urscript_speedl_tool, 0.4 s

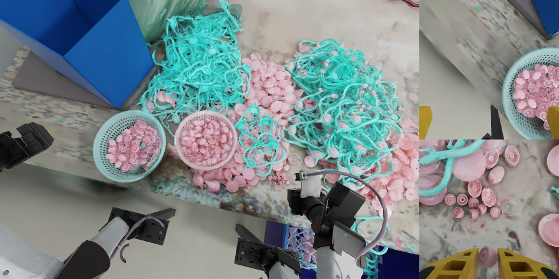R 281 660 16, 1 90 44, 100 -3 4, 14. L -434 442 107, -24 89 39, 83 -1 55, 94. Camera 752, 0 96 28, 100 0 0

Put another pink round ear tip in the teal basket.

speedl(in_tool([0.022, -0.035, -0.022, 0.04, -0.02, -0.03]), a=5) # right
rq_move(238) # right
speedl(in_tool([0.000, 0.000, 0.000, 0.00, -0.01, 0.00]), a=5) # left
rq_move(0) # left
